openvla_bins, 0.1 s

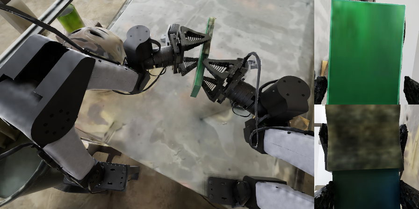R 130 -92 427, -76 -58 29, 7 38 92, 75. L 130 -157 449, 99 -16 -1, -7 -39 -92, 93. Camera 552, -6 -37 -93

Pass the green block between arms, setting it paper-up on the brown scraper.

128 128 128 128 128 128 92 128 129 128 128 128 129 255
